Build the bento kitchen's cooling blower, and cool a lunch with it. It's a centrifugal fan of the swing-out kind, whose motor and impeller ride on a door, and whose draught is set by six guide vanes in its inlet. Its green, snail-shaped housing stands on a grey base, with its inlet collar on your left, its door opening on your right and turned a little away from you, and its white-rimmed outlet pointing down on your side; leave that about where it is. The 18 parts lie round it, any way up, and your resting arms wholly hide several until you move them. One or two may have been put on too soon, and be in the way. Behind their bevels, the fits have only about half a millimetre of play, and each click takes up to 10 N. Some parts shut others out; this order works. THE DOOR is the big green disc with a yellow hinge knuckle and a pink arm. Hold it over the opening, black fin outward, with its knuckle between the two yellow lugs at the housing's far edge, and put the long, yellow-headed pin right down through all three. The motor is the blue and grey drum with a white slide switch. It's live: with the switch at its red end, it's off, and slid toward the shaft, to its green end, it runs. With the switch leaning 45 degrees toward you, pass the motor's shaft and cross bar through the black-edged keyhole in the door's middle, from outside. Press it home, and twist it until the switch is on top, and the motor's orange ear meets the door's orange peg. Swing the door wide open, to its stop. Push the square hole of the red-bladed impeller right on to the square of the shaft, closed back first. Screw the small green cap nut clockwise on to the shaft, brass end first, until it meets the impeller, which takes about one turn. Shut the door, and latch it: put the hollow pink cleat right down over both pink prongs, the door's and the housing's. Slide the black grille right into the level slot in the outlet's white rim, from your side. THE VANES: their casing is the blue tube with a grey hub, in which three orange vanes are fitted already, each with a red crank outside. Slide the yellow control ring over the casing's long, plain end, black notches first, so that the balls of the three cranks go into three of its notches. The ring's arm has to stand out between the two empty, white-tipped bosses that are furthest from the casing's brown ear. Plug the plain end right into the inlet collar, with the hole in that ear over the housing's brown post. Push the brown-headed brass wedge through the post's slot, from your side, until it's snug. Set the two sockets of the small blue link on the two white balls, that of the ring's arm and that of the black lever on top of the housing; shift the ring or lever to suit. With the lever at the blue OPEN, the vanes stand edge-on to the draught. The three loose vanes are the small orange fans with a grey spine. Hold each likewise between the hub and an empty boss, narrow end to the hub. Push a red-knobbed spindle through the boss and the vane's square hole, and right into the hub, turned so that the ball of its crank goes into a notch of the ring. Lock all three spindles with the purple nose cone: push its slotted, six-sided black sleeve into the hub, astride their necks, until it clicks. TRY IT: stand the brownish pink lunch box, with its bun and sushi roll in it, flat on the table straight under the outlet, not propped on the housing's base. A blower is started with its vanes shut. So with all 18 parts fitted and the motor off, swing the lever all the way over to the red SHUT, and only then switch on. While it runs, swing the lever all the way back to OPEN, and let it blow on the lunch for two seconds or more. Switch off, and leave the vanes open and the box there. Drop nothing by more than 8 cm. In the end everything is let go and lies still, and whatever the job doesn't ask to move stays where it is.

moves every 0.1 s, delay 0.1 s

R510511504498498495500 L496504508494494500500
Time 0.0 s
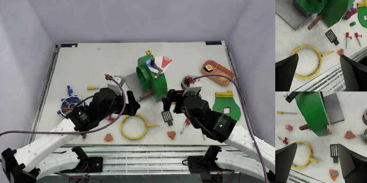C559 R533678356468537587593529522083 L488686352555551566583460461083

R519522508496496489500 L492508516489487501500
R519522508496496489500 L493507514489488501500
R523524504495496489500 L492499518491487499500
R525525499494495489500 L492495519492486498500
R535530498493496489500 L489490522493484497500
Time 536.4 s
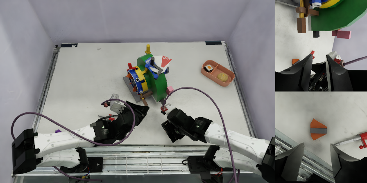C559 R538729333470587539580500560052 L503694349538541583545414521027

hold
R498502502
R495505505501500501500
R495508506
R495509507
R495509507
R494508508
R494508507
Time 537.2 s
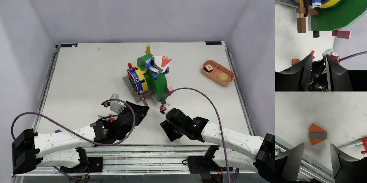C559 R537733335471587539581500559052 L503694349538541583545414521027

R494508507
R495505505
R496505505
R497505505
R498505504
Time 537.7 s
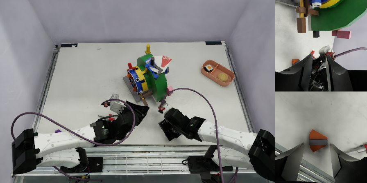C559 R536735337470587540581501559052 L503694349538541583545414521027

R499507503
R499507503500497498500
R499505502500497498500
R500503502
R499499502
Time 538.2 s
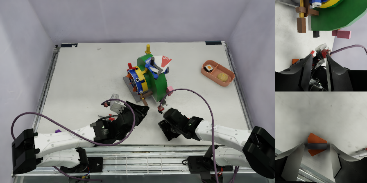C559 R536738337471587539581501558052 L503694349539541583545414521027

hold
hold
hold
R500499501501498500460
R500499501501499500460
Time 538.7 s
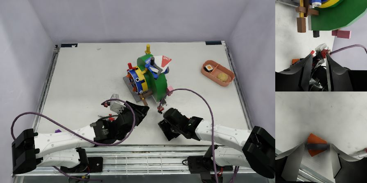C559 R535738338471587539580500560047 L503694349539541583545414521027

R499499500501500500460
R499499500500500500465
R499499500500500500465
R499499500500500500465
R500500499
R501500499
R502495498499500499490
R503490497
R501484499
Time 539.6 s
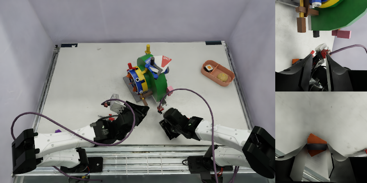C559 R536738338471587539580500560036 L503694349539541583545414521027

R498478501501500501490
R496480503
R498486501
R501492499
R501494499
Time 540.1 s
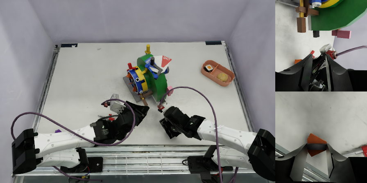C559 R535734338470587540580500560036 L503694349539541583545414521027

R500493500
R499493501
R498493501
R498495501
hold
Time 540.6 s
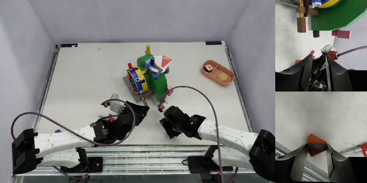C559 R535733338470587539580500560036 L503694349539541583545414521027

hold
hold
hold
hold
R503500496496508501490
R506499492493516503490
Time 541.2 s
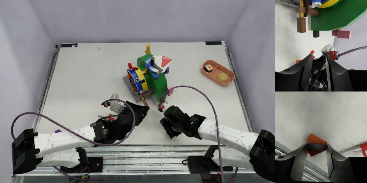C559 R536733338470587539580500560036 L504694349539541583545414521027

R508497489490522504490
R510495487488526505490
R511493489488529505490
R512492491487530506490
R512491494487531506490
